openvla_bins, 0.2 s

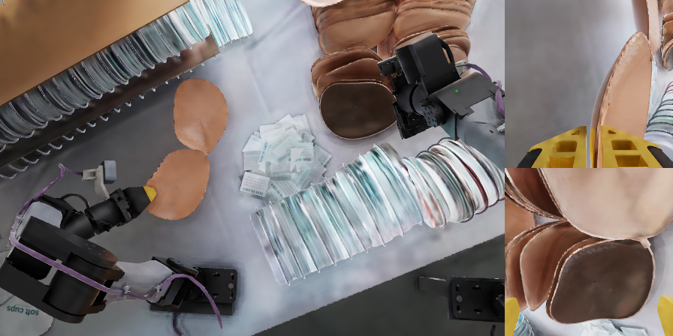R 276 -141 831, -6 -20 98, 37 91 21, 92. L -220 54 918, 72 -40 57, 52 -24 -82, 5. Camera 932, -17 -21 -96

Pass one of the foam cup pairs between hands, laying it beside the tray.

130 130 136 127 128 128 254 128 128 136 127 128 124 0
